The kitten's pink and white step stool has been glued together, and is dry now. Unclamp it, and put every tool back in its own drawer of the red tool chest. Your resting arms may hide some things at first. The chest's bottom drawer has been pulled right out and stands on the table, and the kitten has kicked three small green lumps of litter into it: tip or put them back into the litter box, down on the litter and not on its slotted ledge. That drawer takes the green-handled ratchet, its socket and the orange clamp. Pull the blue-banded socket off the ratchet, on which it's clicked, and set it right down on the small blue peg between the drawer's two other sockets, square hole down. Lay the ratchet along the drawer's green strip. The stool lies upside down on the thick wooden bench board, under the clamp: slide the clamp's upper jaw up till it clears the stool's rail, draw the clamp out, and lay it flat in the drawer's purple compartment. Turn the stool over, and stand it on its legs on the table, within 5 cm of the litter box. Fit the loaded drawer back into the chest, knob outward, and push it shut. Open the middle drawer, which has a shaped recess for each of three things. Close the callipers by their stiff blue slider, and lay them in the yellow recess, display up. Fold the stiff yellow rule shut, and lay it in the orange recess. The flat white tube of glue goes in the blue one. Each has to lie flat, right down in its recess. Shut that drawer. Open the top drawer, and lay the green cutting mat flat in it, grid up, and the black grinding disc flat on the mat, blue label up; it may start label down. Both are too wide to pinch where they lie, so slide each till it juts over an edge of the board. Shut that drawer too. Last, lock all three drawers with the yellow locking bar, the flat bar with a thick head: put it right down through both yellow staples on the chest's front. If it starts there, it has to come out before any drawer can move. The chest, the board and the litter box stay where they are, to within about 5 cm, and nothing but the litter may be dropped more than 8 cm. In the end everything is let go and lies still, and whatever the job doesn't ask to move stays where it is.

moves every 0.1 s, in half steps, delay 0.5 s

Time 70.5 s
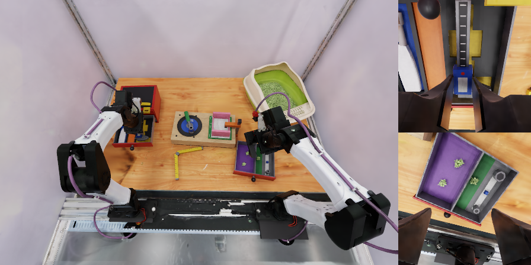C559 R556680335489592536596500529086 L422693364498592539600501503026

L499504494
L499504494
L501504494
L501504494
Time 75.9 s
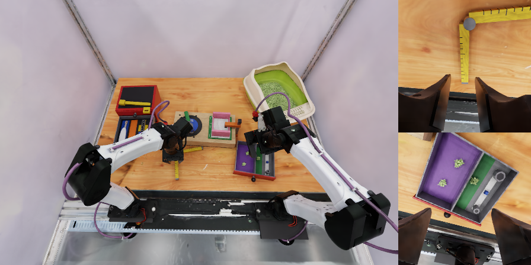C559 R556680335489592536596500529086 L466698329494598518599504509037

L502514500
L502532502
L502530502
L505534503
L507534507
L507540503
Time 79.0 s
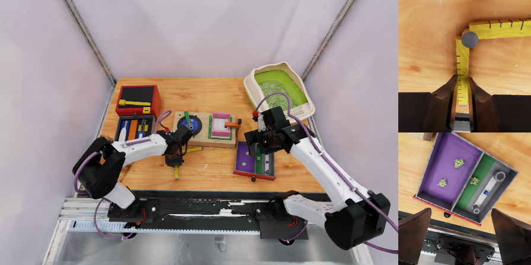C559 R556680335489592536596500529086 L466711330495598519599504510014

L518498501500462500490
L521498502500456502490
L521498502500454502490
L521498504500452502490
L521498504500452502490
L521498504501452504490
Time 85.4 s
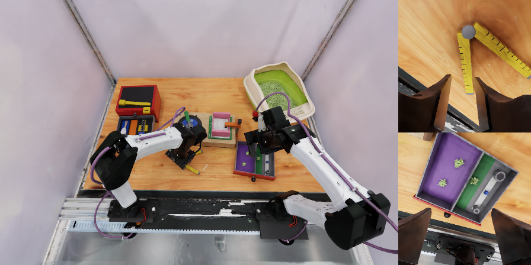C559 R556680335489592536596500529087 L477704328482598503564509576037

L507496517490550490507
L510498519490552490500
L512496520492552489506
L512496522494550489505
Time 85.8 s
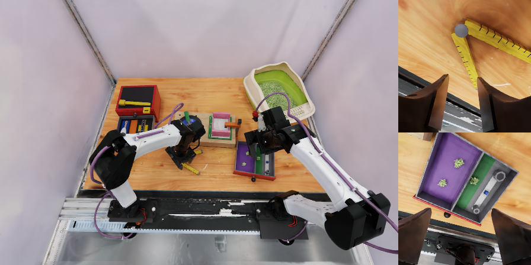C559 R556680335489592536596500529087 L476703327486599501580511560044

L512492522493550487506
L513486524495550487500
L513490524496538489500
L512494520498526490500
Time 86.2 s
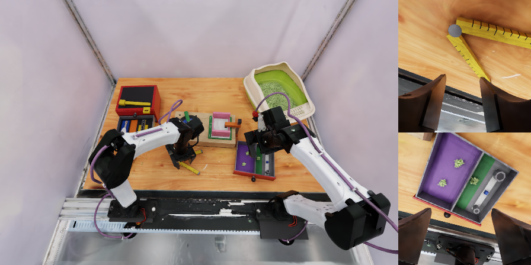C559 R556680335489592536596500529087 L476702327488599499591511541052

L511500516499516494500
L509502517499510494500
L509502517499506496500
L511502516499504496500
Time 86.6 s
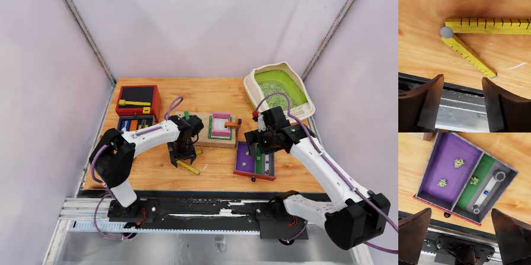C559 R556680335489592536596500529087 L476700328492600498597508521058

L511500516
L508500513
L506500509
L503500506
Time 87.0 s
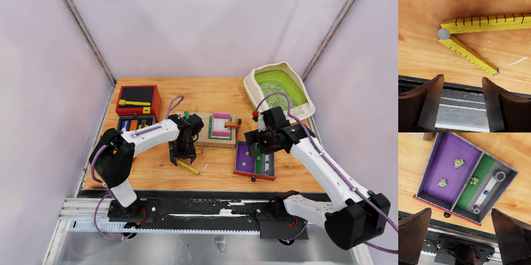C559 R556680335489592536596500529087 L475700328493600498599507515058

hold
hold
hold
hold
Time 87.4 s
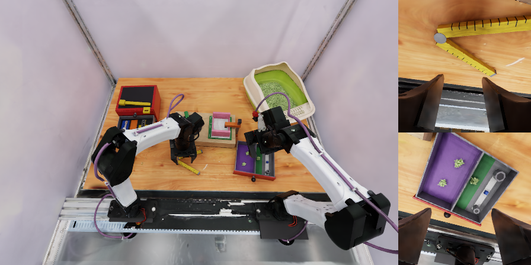C559 R556680335489592536596500529087 L476700329494600498599506514058

L500494500499512496505
L500488500499524494505
L500486502499536492507
L499486504499542492500
L498488502498546490506
L496490501498548490500
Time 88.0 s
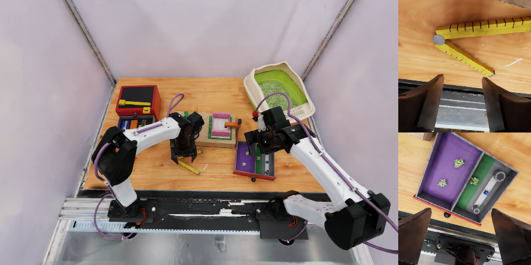C559 R556680335489592536596500529087 L477700330495600498599506513059

L496492499498548490506
L498492500498546490500
L500494500500548490506
L500494502500550488500
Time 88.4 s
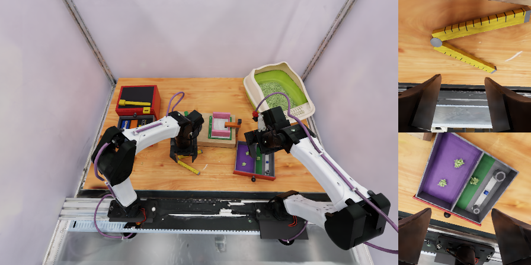C559 R556680335489592536596500529087 L477699331498600498600502497066

L500500500502548487507
L500502502502546487505
L500506502504548487506
L500510498504550487500
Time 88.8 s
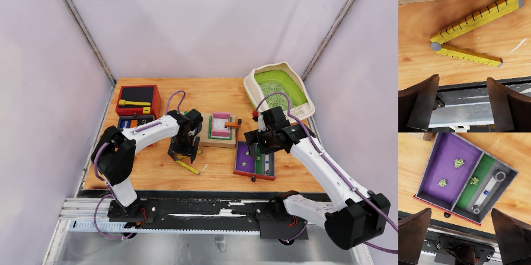C559 R556680335489592536596500529087 L476698331501600496597498476073

L497510496502550487506
L495510493502548489500
L492506491502550487500
L492504491504556487500
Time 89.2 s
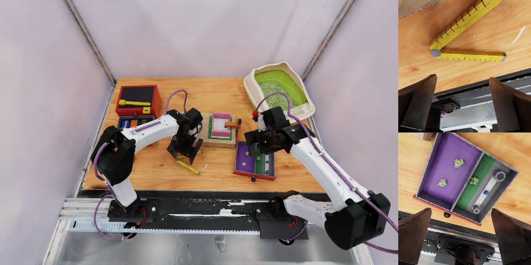C559 R556680335489592536596500529087 L476698332505600496589493456080

L492500491507570482500
L493494493512582477500
L495490493516590475500
L495486495519594472500
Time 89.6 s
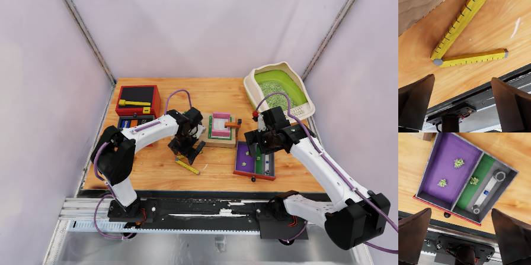C559 R556680335489592536596500529087 L476699333510599496577490437086

L499488496523596471500
L499490496523598471500
L499492496523588473500
L501494496522580476500
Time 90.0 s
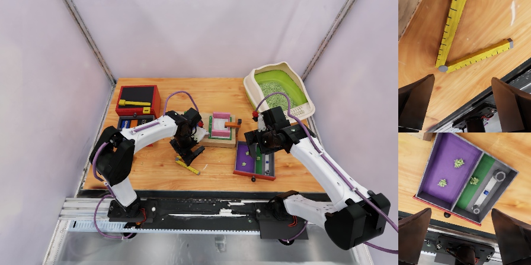C559 R556680335489592536596500529087 L474700334516599495552488415086

L503496493515556481500
L504498489508536486500
L506498487502520489500
L503500485500510492500
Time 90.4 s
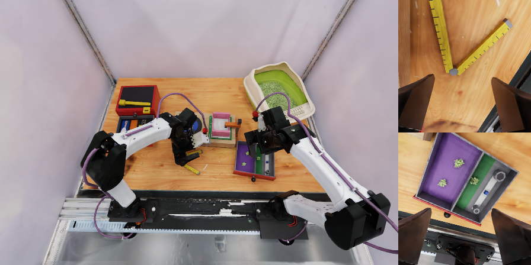C559 R556680335489592536596500529087 L474698335526597496510493401086

L501500484499506494500
L499500484497504494500
L499500484497502494500
L500498490
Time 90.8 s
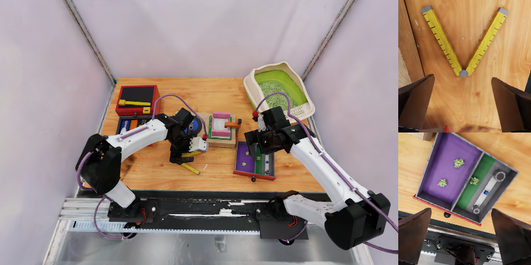C559 R556680335489592536596500529087 L474698337530595496488500401086

L501500494
hold
hold
hold
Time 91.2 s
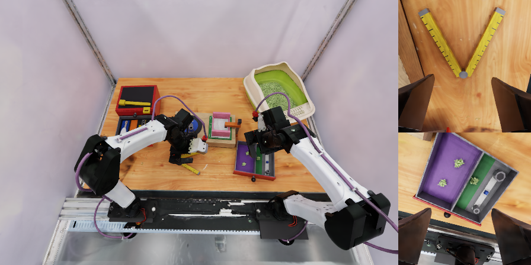C559 R556680335489592536596500529087 L474698336532595495486500401086

hold
L500520502
L503536504500502502500
L502536502
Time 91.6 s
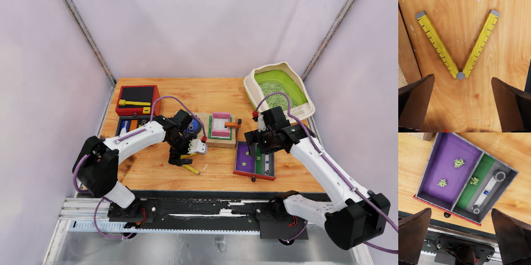C559 R556680335489592536596500529087 L474698335534594495486499401086

L503542504
L505544505498504502500
L505546503
L504540501
L502534502
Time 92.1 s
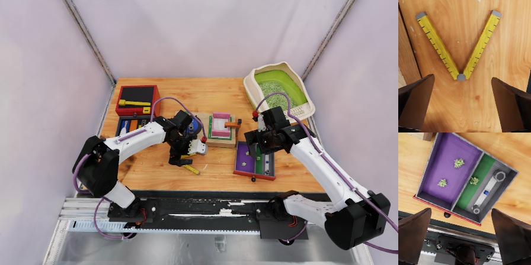C559 R556680335489592536596500529087 L474700335534594495486500401086

L504530501500504502500
L502532500
L502534498
L502534498
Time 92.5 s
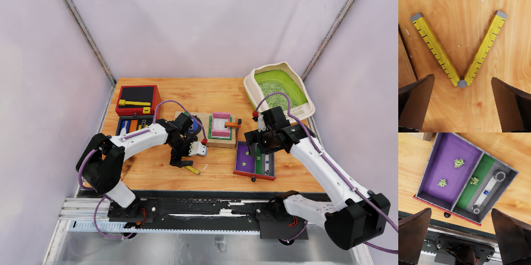C559 R556680335489592536596500529087 L474705335534594494485500401086

L502528498
L502522498
L502516498
L501514496
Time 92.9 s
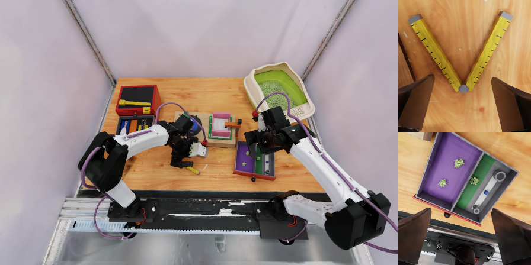C559 R556680335489592536596500529087 L475707336534594495484501401086

L499514494
L497508496
L498504498
hold
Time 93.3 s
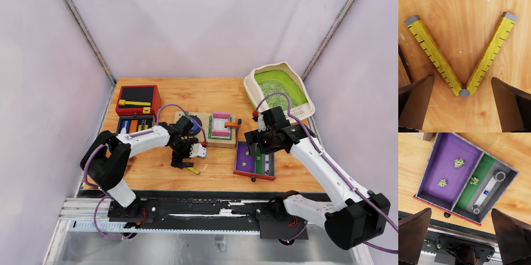C559 R556680335489592536596500529087 L475709336534594495484501401086

hold
L500500500500502500460
L500500500500502500460
L500500500500502500460
